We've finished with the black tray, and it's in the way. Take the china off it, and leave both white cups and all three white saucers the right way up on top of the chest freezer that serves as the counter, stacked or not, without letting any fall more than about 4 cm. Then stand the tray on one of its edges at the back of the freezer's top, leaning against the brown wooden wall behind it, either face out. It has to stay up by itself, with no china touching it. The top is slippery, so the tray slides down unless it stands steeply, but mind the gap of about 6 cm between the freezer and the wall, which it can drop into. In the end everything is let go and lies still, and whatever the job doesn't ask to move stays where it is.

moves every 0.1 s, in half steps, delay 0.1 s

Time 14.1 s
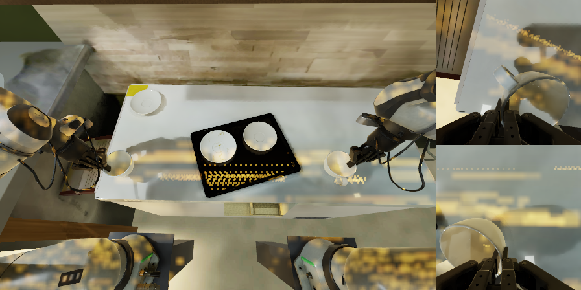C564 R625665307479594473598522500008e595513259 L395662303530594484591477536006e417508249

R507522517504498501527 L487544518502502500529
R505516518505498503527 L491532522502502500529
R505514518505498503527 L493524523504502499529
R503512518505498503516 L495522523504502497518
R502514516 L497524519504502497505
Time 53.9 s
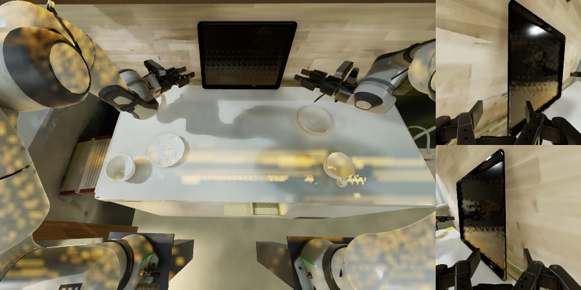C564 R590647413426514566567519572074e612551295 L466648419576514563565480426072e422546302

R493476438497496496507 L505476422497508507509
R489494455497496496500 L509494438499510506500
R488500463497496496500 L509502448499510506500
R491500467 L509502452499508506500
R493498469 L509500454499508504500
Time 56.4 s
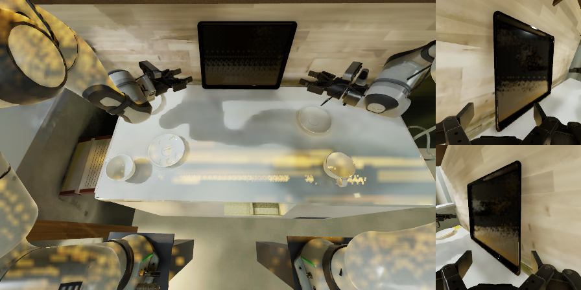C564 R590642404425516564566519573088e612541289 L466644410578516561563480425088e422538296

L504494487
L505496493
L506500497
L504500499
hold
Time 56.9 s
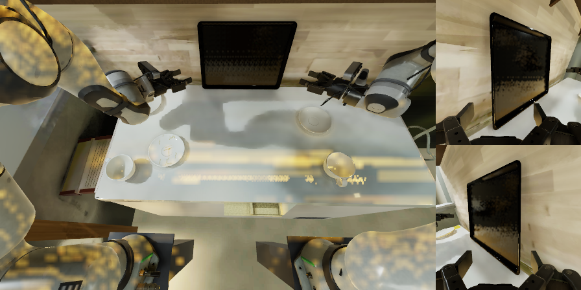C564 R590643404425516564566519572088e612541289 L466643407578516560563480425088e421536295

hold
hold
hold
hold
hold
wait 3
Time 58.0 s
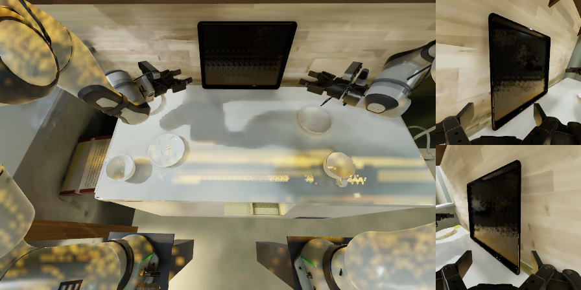C564 R590643404425516564566519572088e612541289 L466643407578516560562480424088e421536295

done
